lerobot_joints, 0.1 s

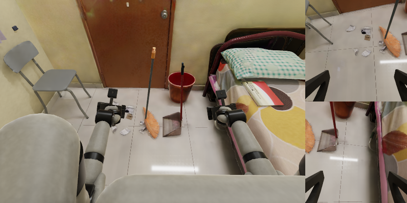R joints 5 15 0 -97 0 41 0, 591 -289 789, 73 -14 -67, 1 -98 22, 89. L joints 6 13 1 -99 0 39 1, 593 278 796, 76 14 -64, 1 -98 -20, 89. Torso joints 680. Base. Camera 64 56 1411, 69 1 -73, 1 -100 0
{"right_j1.pos": 4.9, "right_j2.pos": 14.8, "right_j3.pos": 0.5, "right_j4.pos": -96.6, "right_j5.pos": -0.2, "right_j6.pos": 40.9, "right_j7.pos": -0.2, "right_grip.pos": 99, "left_j1.pos": 6.4, "left_j2.pos": 13.4, "left_j3.pos": 0.6, "left_j4.pos": -98.5, "left_j5.pos": 0.1, "left_j6.pos": 39.1, "left_j7.pos": 0.9, "left_grip.pos": 99, "t1.pos": 680.0, "forward.pos": 0.0, "left.pos": 0.0, "turn_left.pos": 0.0}

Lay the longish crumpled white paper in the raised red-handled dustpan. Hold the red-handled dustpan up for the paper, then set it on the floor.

{"right_j1.pos": 4.9, "right_j2.pos": 14.8, "right_j3.pos": 0.5, "right_j4.pos": -96.6, "right_j5.pos": -0.2, "right_j6.pos": 40.9, "right_j7.pos": -0.2, "right_grip.pos": 99, "left_j1.pos": 6.4, "left_j2.pos": 13.4, "left_j3.pos": 0.6, "left_j4.pos": -98.5, "left_j5.pos": 0.1, "left_j6.pos": 39.1, "left_j7.pos": 0.9, "left_grip.pos": 99, "t1.pos": 680.0, "forward.pos": 9.2, "left.pos": 3.8, "turn_left.pos": -0.4}
